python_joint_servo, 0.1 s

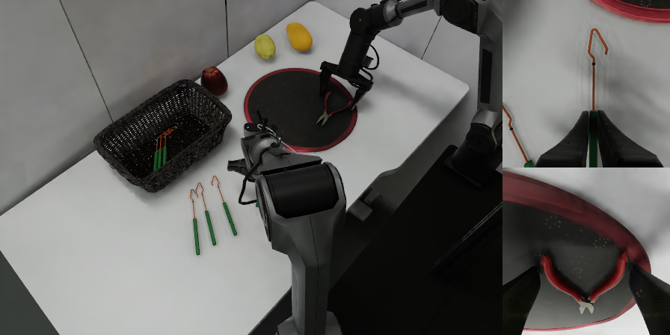R joints -2 118 -70 23 54 64, 352 -258 21, -7 34 -94, -98 -17 1, 87. L joints -32 107 -59 -6 28 29, 319 78 42, 20 -26 -95, -78 -62 0, 7. Camera -14 451 839, 38 -39 -84, -71 -71 1
right.servo_j([-0.042, 2.060, -1.229, 0.395, 0.937, 1.113])
right.gripper.move(0.087)
left.servo_j([-0.553, 1.875, -1.028, -0.112, 0.488, 0.498])
left.gripper.move(0.007)

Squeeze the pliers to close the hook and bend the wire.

right.gripper.move(0.088)
left.servo_j([-0.602, 1.937, -1.131, -0.196, 0.559, 0.728])
left.gripper.move(0.000)
